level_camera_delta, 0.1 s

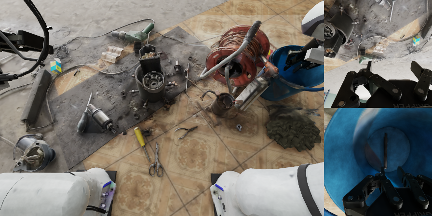R 589 580 433, 0 100 0, -93 0 36, 34. L -338 302 291, 3 86 50, -100 2 3, 88. Camera 705, -1 92 38, 100 1 0

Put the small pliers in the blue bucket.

R499502499499500500508
